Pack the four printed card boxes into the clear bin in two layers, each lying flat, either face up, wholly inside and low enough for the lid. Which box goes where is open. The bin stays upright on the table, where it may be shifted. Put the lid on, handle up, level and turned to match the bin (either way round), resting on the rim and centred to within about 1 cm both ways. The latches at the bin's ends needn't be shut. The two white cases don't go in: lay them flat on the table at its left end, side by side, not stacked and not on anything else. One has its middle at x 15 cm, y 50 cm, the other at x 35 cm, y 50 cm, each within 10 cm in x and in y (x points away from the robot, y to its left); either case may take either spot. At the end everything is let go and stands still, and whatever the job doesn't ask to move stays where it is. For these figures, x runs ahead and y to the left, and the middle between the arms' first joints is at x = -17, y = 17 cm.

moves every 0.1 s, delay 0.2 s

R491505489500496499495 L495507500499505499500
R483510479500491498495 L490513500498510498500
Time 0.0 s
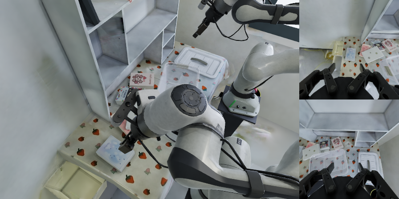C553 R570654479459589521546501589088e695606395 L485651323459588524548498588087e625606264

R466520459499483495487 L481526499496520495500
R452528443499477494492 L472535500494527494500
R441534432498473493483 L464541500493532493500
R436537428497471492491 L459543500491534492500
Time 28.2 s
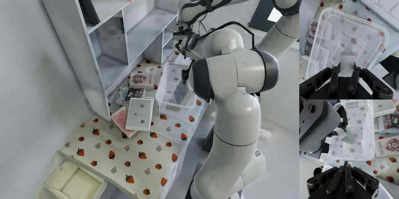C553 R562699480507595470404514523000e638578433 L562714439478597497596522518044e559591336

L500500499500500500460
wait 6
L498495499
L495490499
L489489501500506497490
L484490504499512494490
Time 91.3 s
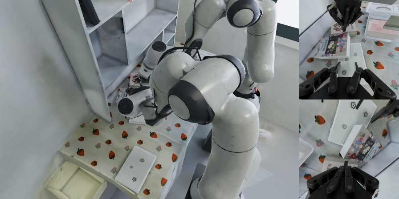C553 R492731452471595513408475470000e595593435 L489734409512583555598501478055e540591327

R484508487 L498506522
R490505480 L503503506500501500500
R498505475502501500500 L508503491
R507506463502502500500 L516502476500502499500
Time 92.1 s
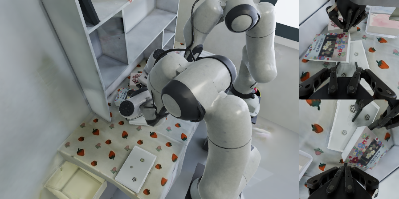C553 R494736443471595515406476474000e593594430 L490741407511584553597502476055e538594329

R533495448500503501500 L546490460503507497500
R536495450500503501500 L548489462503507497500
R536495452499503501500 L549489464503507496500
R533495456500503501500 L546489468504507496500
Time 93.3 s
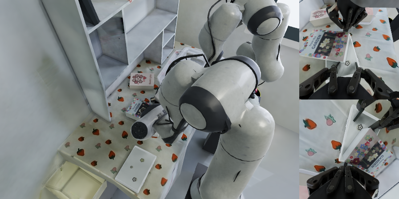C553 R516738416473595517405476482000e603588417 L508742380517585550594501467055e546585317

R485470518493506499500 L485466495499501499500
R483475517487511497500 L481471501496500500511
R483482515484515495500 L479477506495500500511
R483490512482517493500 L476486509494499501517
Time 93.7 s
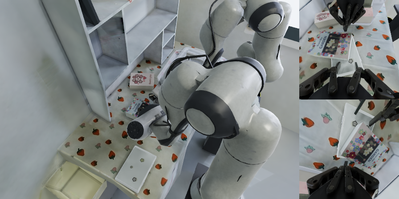C553 R513733419473595513404474488000e605587420 L503736379516585550594503465055e547584314

R481495509481518492500 L472493510492499502507
R478497506480519491500 L470497510491499503513
R476499503480519491500 L470501511490499503507
R475502501481517491500 L472504510490499502511
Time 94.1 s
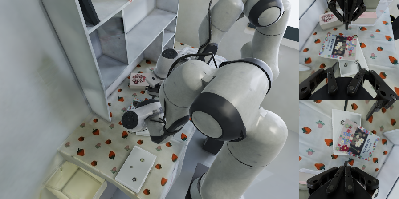C553 R509729424479598500403479510000e606586426 L497731381514588546594504465073e549583312

R475506498483515491500 L475507510491499502505
R479509495487510494500 L482509506493499501500
R483510493491505496500 L488509503495499500500
R487510491494501498500 L494509500496499499500
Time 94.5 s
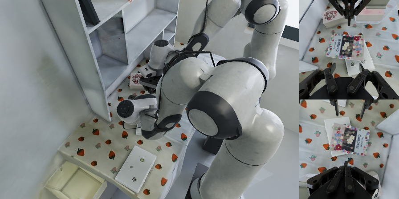C553 R506726427485598488406489531000e604587429 L489729385510591539593505465084e548583314

R490508490495500498500 L496507498497499499500
R491507490496499498500 L496506498497499499500
R491506491496500498500 L496505498497499499500
R491505493496499499500 L497505499497499499500
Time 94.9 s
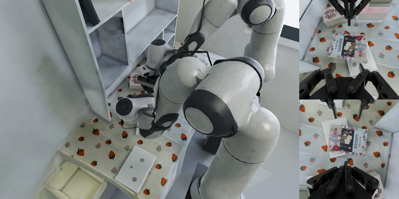C553 R504727427486598486407491534000e602588430 L488730386510592538593505465084e547584315

R492505496 L498504500
R496504498 L500503500
R499502500
hold
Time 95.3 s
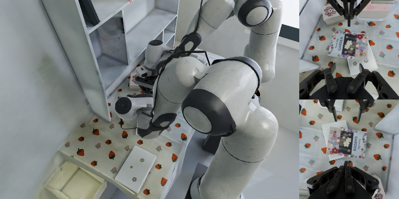C553 R502729425487598482406494534000e600589430 L487731385510593536594503466084e546585316

R502497500
R502497500 L501498500
R502497500 L501498500
R502497500 L501498500
R502497500 L501498500
R502497500 L501498500
R502497500 L501498500
R502497500 L501498500
R501497495501504500500 L499499508501504500500
R499498490501508500500 L497500516501508500500
R499503488501511500500 L496506520501510500500
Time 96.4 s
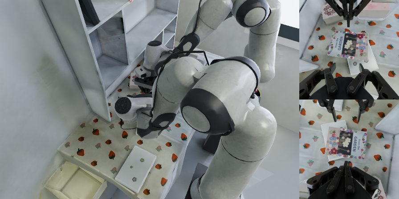C553 R501730425487598482406494534000e599590430 L487732385510593535594503465084e545585317

R498509488501512500500 L495513521500511500500
R500518496501509501500 L494525512500509500500
R502528504502506501500 L495533504500507499500
R503536509502504501500 L495538499500505499500
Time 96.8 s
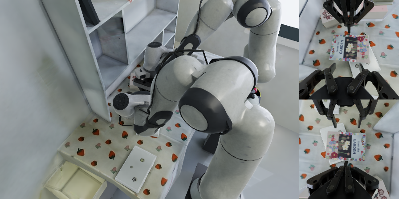C553 R501729421487597482409495541000e598590429 L486731389512593535591504459084e544586318

R502542510502503501500 L494538497
R497535504 L496528503
R493527498 L498519510
R490516492 L501510516503500502500
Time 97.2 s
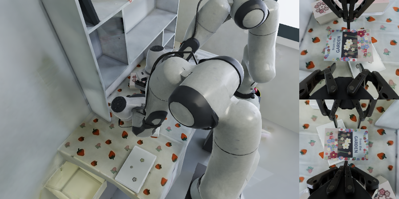C553 R503735422486598483410495544000e596592429 L486739388515593532589501455084e539590323

R487509488 L503504519503500502500
R487506489 L502503514503500502500
R489507492 L501504510
R489508492 L502504510
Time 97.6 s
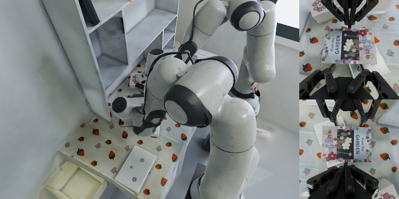C553 R503739421486598483410495544000e594593429 L486742391515593533589502455084e537592325

R489508492 L502504510
R489508492 L502504510
R490507492 L503504510
R491507492 L504503510
R493506492 L505503510
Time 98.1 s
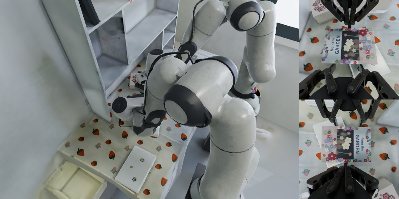C553 R502739421485598484411494545000e593594429 L485742391514593533589503455084e537592325

R493506492 L506502509
R494506492 L506502509
R494506492 L506502509
R494506492 L506502509
R494506492 L506502509
R494506492 L506502509
R494506492 L506502509
R494506492 L506502509
R494506492 L506502509
R494506492 L506502509
R492504488 L508501513
R490502485 L510501516
R489501483 L511500518
R489501481 L512500520
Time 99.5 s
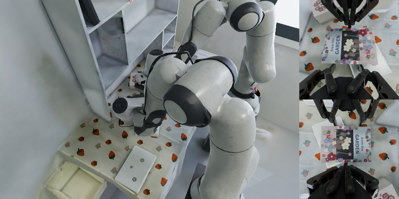C553 R501739421485598484411494545000e593594429 L485742391513593534589504455084e537592325

R492490480 L516489519
R495479479 L519478518
R501460481499499500500 L526459520502502498500
R508441483498499500500 L534440523502502498500
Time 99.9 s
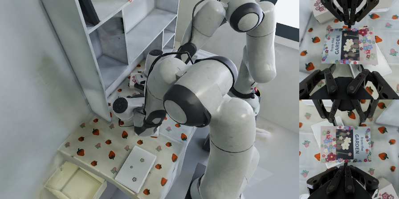C553 R501739421485598485411494546000e593594429 L484742391512593533589504455084e538592325

R515425485497499499500 L542423525502502497500
R522415486496499499500 L550413526503502496500
R529413487496499500500 L557411528503503495500
R532416488497499500500 L562414530503503495500
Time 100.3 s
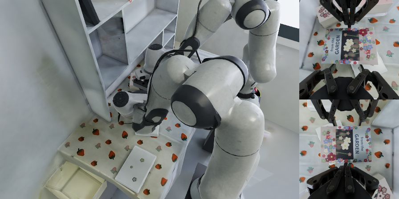C553 R501729423486598484412495547000e599590429 L484732393510594533589506455084e543588320

R537425493497499500500 L567422536503503495500
R539433498497499500500 L570429541502503495500
R543445507497499501500 L574440550502503496500
R545455513497498501500 L576449557501503496500
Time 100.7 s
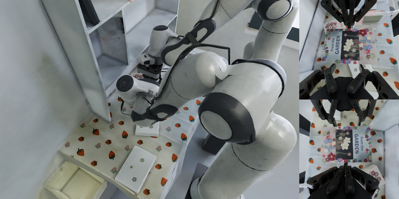C553 R509708427487597481412498548000e617582429 L492711397511593535589507455084e555581309

R547467520497498501500 L578460564501503496500
R547475523497498501500 L578469568501504496500
R545481526498498501500 L577475572501504496500
R544484527498498502500 L575479573501504496500
